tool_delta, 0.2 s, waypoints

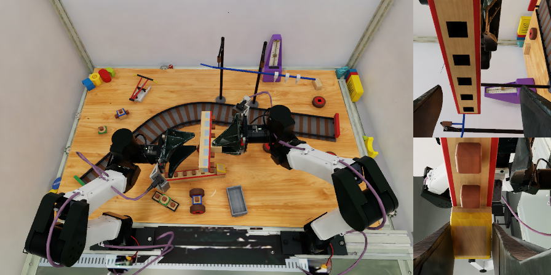R 12 707 398, -100 1 0, 1 100 -2, 31. L -62 724 410, 100 -2 -4, 2 100 -3, 69. Camera 953, -2 86 51, 100 2 0

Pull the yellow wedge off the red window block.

R500495500501500499487 L501498502501500501501
